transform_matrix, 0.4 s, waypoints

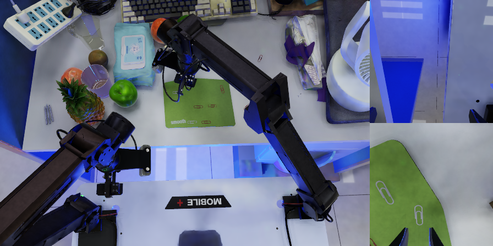R 385 6 38, 0 -1 -100, 93 -36 0, 20. L 125 217 76, 0 1 -100, -100 3 0, 86. Camera -31 36 871, 32 -1 -95, -6 -100 -1
right matrix: 0.358 0.934 -0.002 0.385 0.934 -0.358 -0.010 0.006 -0.010 0.001 -1.000 0.038; gripper: 0.020
left matrix: -0.029 -1.000 0.005 0.125 -1.000 0.029 0.013 0.217 -0.013 -0.004 -1.000 0.076; gripper: 0.086

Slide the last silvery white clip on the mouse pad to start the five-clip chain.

right matrix: 0.335 0.942 -0.011 0.384 0.942 -0.335 -0.012 0.006 -0.015 -0.007 -1.000 0.008
left matrix: -0.029 -1.000 0.004 0.125 -1.000 0.029 0.011 0.216 -0.011 -0.004 -1.000 0.076; gripper: 0.087
